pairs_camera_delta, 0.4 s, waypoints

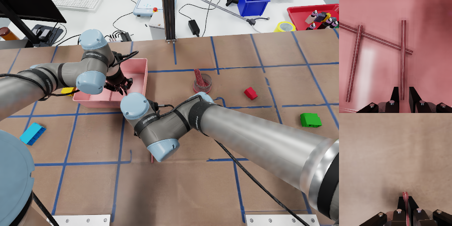R -77 108 713, 6 41 91, 100 -5 -4, 6. L -226 -104 783, 5 40 91, 98 -17 2, 15. Camera 704, -5 -41 -91

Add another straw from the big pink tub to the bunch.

R: position x=+19 y=-14 z=-36 grip=-3 | L: position x=+2 y=+12 z=+24 rotation rx=-0.3 ry=+0.0 rz=+0.1 grip=+1
